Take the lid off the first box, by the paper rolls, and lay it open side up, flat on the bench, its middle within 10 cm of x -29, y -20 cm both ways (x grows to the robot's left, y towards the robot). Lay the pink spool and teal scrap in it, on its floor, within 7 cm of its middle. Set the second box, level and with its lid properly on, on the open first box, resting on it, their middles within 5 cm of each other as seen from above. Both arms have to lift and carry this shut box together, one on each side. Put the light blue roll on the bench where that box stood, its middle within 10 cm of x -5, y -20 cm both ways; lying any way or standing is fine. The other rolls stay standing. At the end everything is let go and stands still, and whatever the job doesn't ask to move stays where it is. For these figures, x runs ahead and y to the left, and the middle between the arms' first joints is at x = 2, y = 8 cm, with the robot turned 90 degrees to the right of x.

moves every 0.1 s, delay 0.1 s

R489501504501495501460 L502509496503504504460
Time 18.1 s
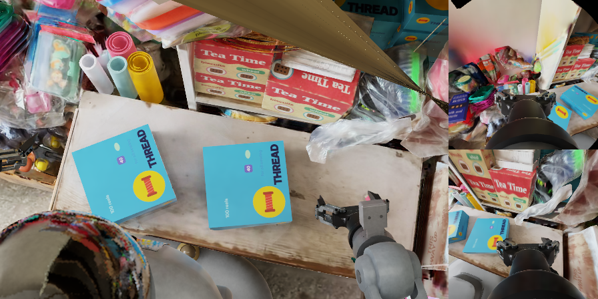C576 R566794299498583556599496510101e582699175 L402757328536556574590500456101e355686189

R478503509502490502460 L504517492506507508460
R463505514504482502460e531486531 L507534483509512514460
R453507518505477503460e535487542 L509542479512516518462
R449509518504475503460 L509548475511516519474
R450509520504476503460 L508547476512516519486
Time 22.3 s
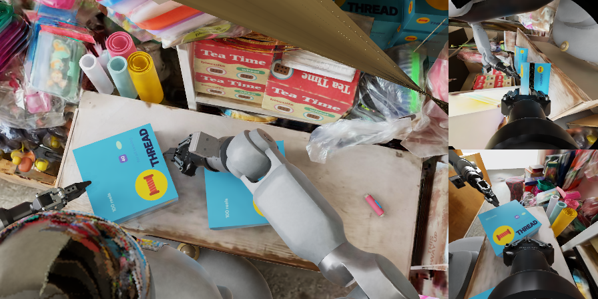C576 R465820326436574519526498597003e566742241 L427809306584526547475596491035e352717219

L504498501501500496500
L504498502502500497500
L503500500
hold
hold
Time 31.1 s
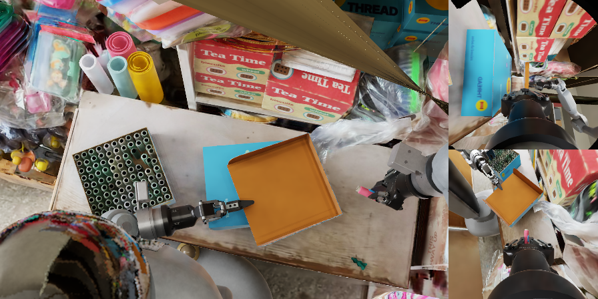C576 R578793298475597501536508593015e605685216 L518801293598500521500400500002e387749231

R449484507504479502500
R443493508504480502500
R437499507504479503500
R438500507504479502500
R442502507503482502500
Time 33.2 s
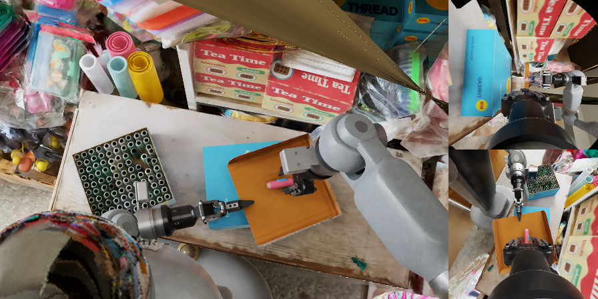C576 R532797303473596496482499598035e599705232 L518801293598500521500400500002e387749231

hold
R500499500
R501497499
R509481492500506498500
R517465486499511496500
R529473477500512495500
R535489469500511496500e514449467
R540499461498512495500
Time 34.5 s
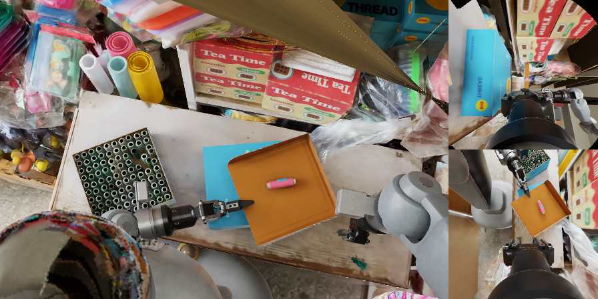C576 R562787280485599502520501598035e606664211 L518801293598500521500400500002e387749231

R530522468497512495500
R525532474497512496500
R519543479498513496500
R518550482498513495500
R514553482498512496500
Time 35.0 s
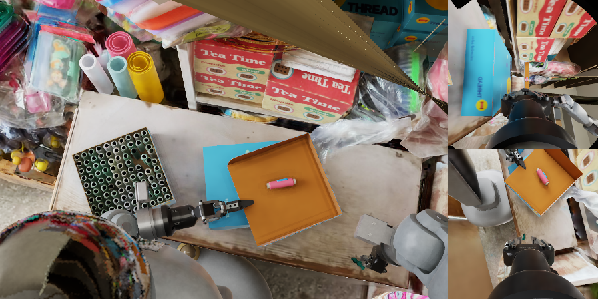C576 R576801268494600502542500591035e605659211 L518801293598500521500400500002e387749231

R516552484498512496500
R513542486498510497500
R510532489498508498500
R506516494499504499500
R502505497
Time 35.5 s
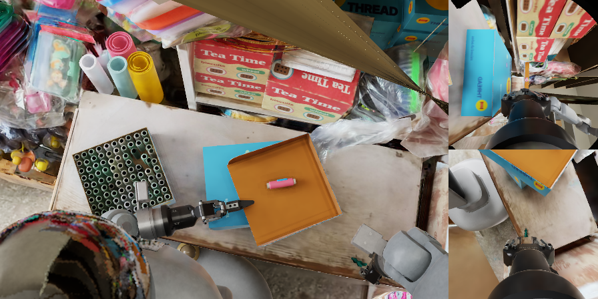C576 R582822262500600501557500582035e606674213 L518801293598500521500400500002e387749231

hold
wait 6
R500505501
R499510501
R497517502
R497521502500501500500
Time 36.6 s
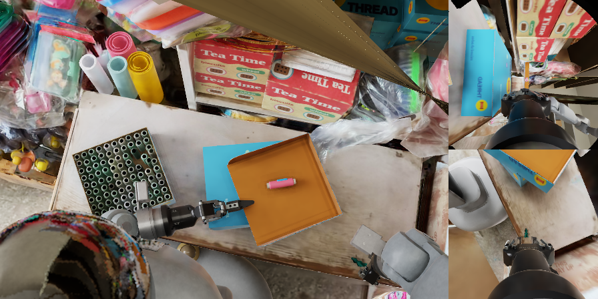C576 R582825262500600501557500582035e606677213 L518801293598500521500400500002e387749231

R497518501
R499514500
R500508500
R501503499
hold
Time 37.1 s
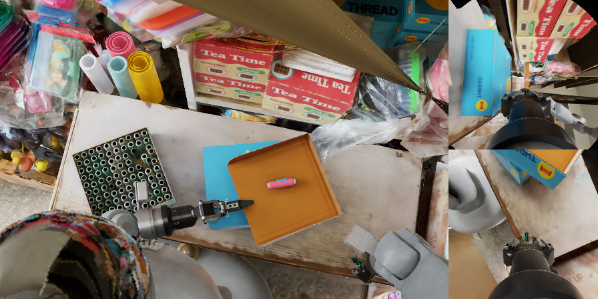C576 R580832263499600501558500582035e605684214 L518801293598500521500400500002e387749231

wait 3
R500502500
hold
R499503500
R500503500
R499504500
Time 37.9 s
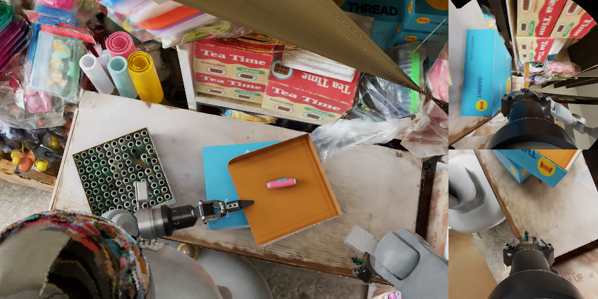C576 R581832263500600501558500582035e605684214 L518801293598500521500400500002e387749231

R500500500
R500500500
hold
hold
hold
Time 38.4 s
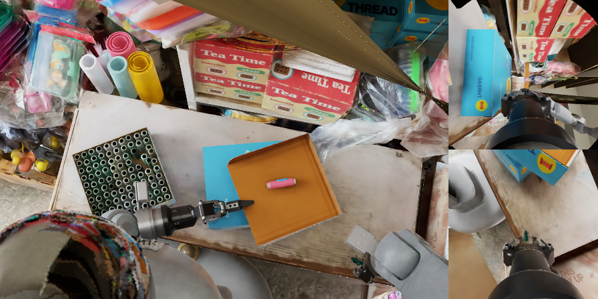C576 R581833263500600501558499582035e605685214 L518801293598500521500400500002e387749231

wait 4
R500500500500500500476
R500500500500500500476
R500500500500500500483
R500500500500500500494
R500500500500500500494
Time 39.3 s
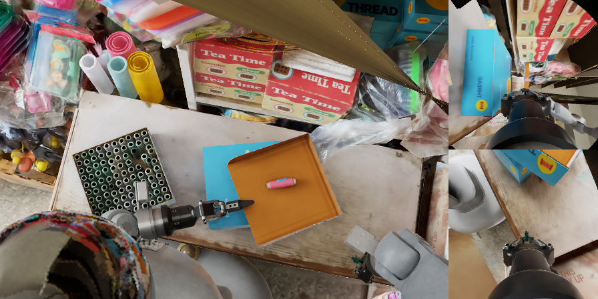C576 R581833263500600501558500582017e605684214 L518801293598500521500400500002e387749231

R500500500500500500494
R500500500500500500504
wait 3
R497489502500496500500
R495477503500492501500
R491459508501485501500
R488447511501481502500
R484442513501480503500
R486442514502480502500
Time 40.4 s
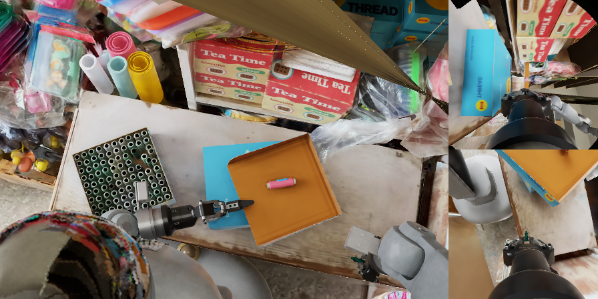C576 R577813264497600499534502594017e606671212 L518801293598500521500400500002e387749231

R484443514502479502500
R484444514501479502500
R477455518501480502500
R472465523502480502500
R460481529502479503500
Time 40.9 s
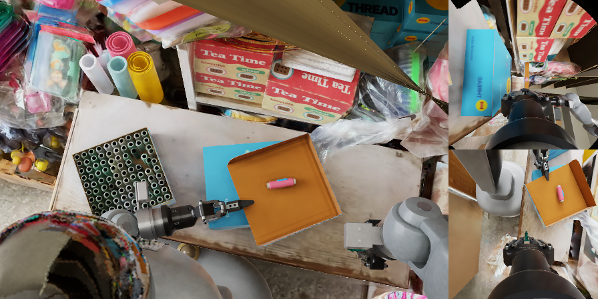C576 R567789270494600498498502600017e605663211 L518801293598500521500400500002e387749231

R455491534502479503500
R448497536502480503500
R450498537502480503500
R454503533501483503500e489570527
R464507530502487502500e487558528
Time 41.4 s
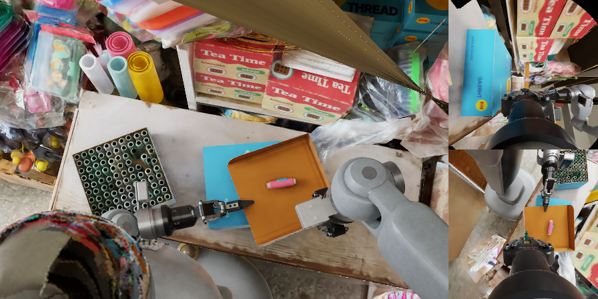C576 R546788284492600496465501594017e605686219 L518801293598500521500400500002e387749231

R475517520501494502500
R485524512
R492522506
R494516505e498505511
R498509503e501498508
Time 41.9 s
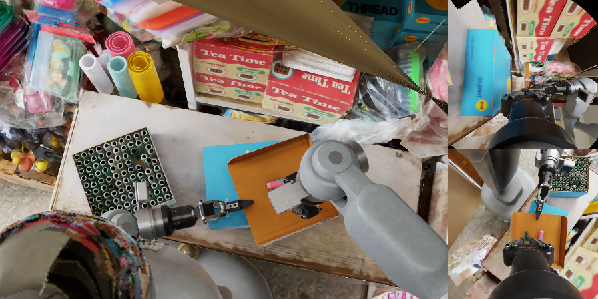C576 R535797291490599496457499590017e600704227 L518801293598500521500400500002e387749231

R501502502
R501499502
hold
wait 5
R500500500500500500517
R500500500500500500517
